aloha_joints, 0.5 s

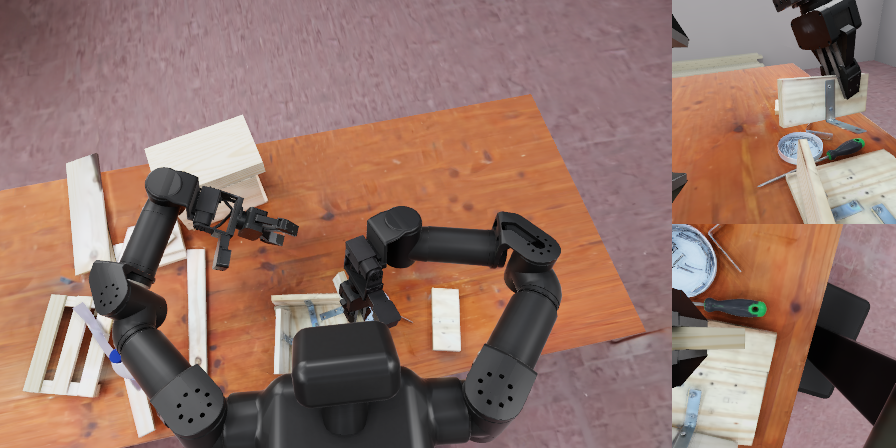R joints -79 -39 90 -119 -3 -32 84, 220 -42 160, -35 9 -93, -32 92 21, 16. L joints -71 43 -65 -63 -36 -88 -12, 415 103 216, -20 -86 -47, 12 45 -88, 87. Camera -10 0 1226, 41 -1 -91, -7 -100 -2
[-1.238, 0.751, -1.131, -1.099, -0.624, -1.528, -0.215, 0.82, -1.372, -0.685, 1.573, -2.072, -0.057, -0.561, 1.468, 0.15]

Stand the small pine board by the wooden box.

[-1.271, 0.765, -1.186, -1.116, -0.651, -1.507, -0.149, 0.82, -1.358, -0.701, 1.631, -2.231, -0.079, -0.276, 1.428, 0.00]
